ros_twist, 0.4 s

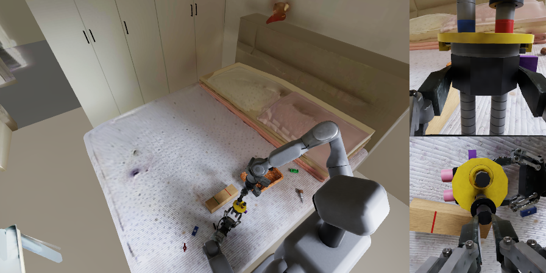R 428 -33 277, 7 23 -97, -41 89 19, 16. L 415 -9 167, 31 -95 2, -94 -31 -15, 64. Camera 41 520 1495, 56 -40 -73, -58 -81 0

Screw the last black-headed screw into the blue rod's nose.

right_twist: {linear: {x: 0.001, y: -0.001, z: -0.004}, angular: {x: 0.10, y: 0.25, z: -1.18}}
right_gripper: {position: 0.000}
left_twist: {linear: {x: 0.001, y: 0.002, z: 0.000}, angular: {x: 0.00, y: 0.00, z: 0.01}}
left_gripper: {position: 0.045}
